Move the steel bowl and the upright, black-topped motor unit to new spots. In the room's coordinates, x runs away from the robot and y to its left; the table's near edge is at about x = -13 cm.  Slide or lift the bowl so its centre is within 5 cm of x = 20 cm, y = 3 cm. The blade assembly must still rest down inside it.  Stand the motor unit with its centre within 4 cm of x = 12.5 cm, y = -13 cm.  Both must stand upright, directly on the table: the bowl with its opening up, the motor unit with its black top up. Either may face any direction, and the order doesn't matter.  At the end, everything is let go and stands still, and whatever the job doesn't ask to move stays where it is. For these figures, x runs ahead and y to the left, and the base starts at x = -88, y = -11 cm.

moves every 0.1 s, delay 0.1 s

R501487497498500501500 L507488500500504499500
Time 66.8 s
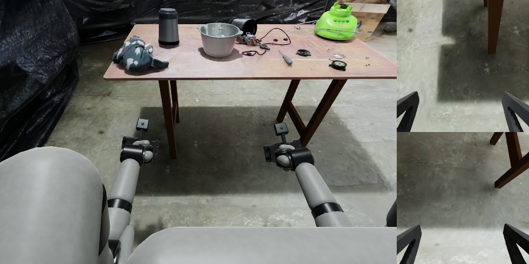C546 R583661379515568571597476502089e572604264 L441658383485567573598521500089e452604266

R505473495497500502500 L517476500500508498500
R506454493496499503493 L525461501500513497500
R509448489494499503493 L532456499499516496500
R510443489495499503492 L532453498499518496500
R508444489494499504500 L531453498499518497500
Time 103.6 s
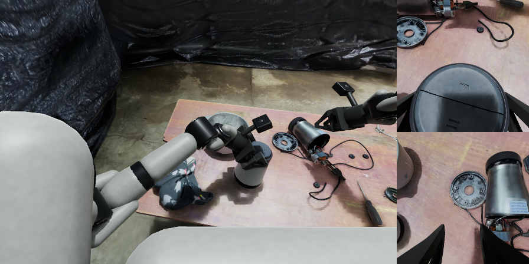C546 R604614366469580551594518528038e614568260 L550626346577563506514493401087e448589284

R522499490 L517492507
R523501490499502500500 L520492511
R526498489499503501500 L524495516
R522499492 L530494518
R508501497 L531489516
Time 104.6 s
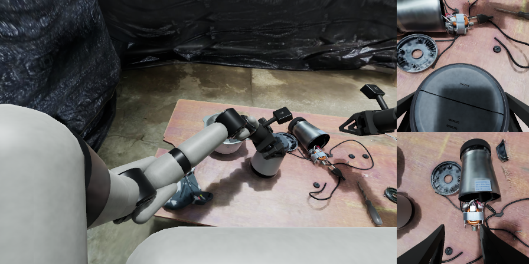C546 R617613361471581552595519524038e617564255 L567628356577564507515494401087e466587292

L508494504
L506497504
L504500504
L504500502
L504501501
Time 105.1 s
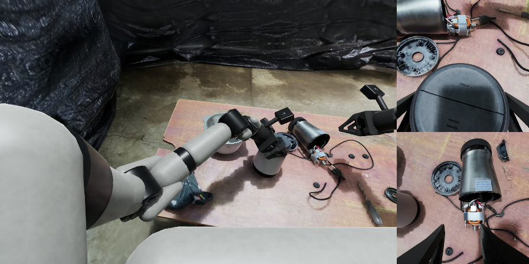C546 R617613361471580552595519524038e617564255 L568629357577563508515495401087e469586292

L503501500
L501502499
L500503499
L500503499499500500514
L500503499
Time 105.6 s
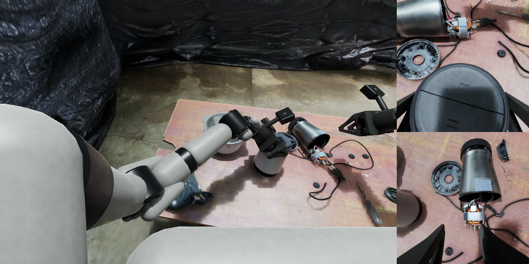C546 R617613361471581552595519524038e617564255 L569629358578562508514495401087e469586293

L499502499
L499502499
L497506498
L497505499
L497504499
L498503499
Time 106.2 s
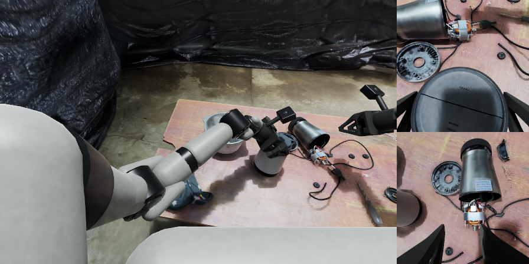C546 R617613361471580552595519524038e617564255 L570629358578562508514495401089e469586293

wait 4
L495496499
L491493499
L489491499
L488491499
L488490499
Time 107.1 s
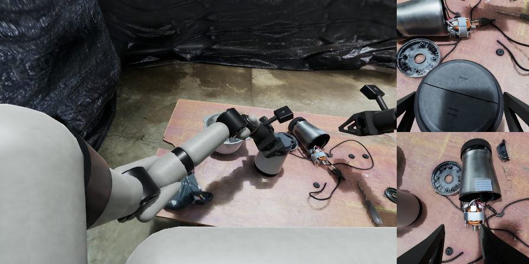C546 R617613361471580552595519524038e617564255 L567627357578563508514495401089e466587292

L488489499
L481483499
L474478498
L463471499
L457467497
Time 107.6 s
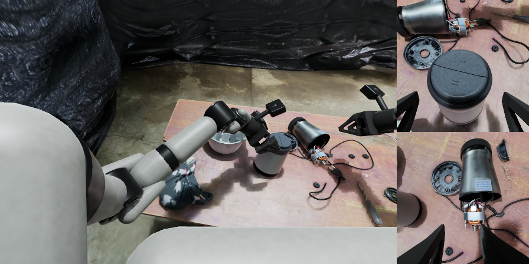C546 R617613361471580552595519524038e617564255 L556618356578562507514495401089e457585291

L461470497
L468477497
L483488497
L495496498
hold
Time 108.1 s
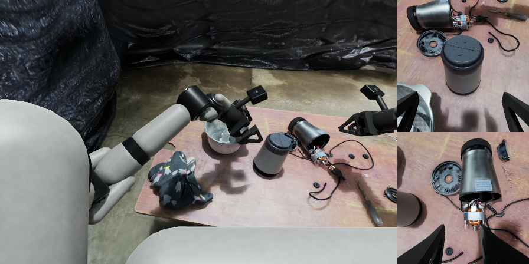C546 R617613361471580552595519524038e617564255 L543609355578563508514495401089e445582289

L501498499
L501498499
L501498499
L500498499
hold
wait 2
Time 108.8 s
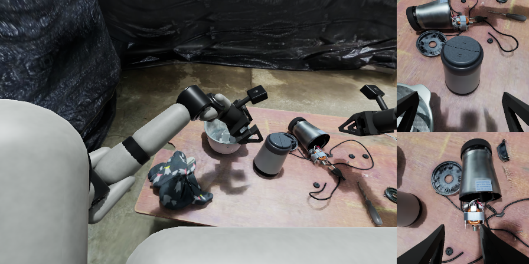C546 R617613361471580552595519524038e617564255 L543609355578562508514495401089e445582289

hold
hold
hold
hold
hold
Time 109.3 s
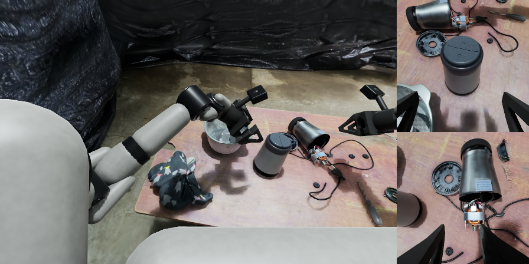C546 R617613361471580552595519524038e617564255 L543609355578562508514495401089e445582289

hold
hold
hold
hold
hold
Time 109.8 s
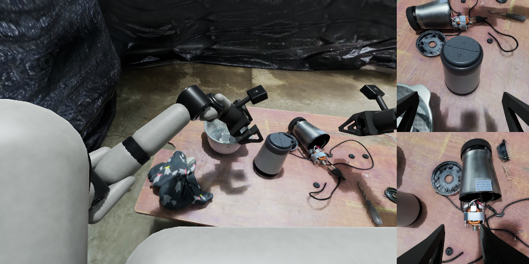C546 R617613361471580552595519524038e617564255 L543609355578562508514495401089e445582289

done
